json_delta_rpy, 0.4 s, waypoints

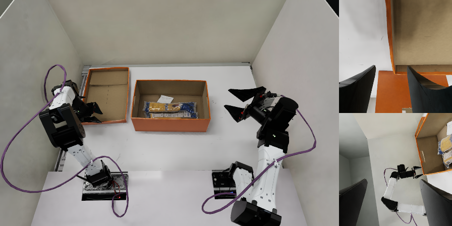R 246 -243 335, 85 51 -16, -17 -3 -99, 84. L 315 375 77, 0 -15 -99, 100 4 0, 50. Camera -165 4 933, 51 -1 -86, -2 -100 0

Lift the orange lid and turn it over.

{"right": {"position": {"x": 2.3, "y": -4.9, "z": 5.0}, "rotation": {"roll": -1.6, "pitch": -2.0, "yaw": -2.0}}, "left": {"position": {"x": 0.1, "y": -11.5, "z": -33.7}, "rotation": {"roll": 0.0, "pitch": 0.5, "yaw": -0.5}}}
